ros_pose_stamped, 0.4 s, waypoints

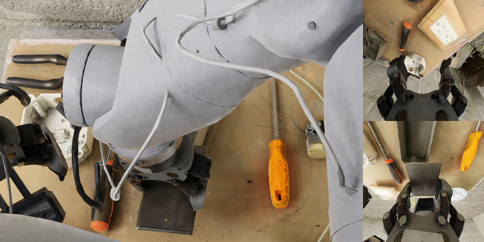R 333 2 69, 1 0 -100, -5 -100 0, 63. L 330 176 79, 5 -14 -99, -52 84 -15, 82. Camera -4 -180 979, 41 18 -89, 11 -98 -14
right_pose: {position: {x: 0.3333, y: 0.0019, z: 0.0693}, orientation: {x: 1.000, y: -0.027, z: 0.005, w: 0.002}}
right_gripper: {position: 0.0631}
left_pose: {position: {x: 0.3305, y: 0.1762, z: 0.0786}, orientation: {x: -0.273, y: 0.959, z: -0.076, w: 0.005}}
left_gripper: {position: 0.0821}

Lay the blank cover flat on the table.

right_pose: {position: {x: 0.2933, y: -0.0014, z: 0.0335}, orientation: {x: 1.000, y: -0.026, z: -0.002, w: 0.001}}
right_gripper: {position: 0.0225}
left_pose: {position: {x: 0.3082, y: 0.1766, z: 0.0769}, orientation: {x: -0.383, y: 0.921, z: -0.077, w: -0.013}}
left_gripper: {position: 0.0833}
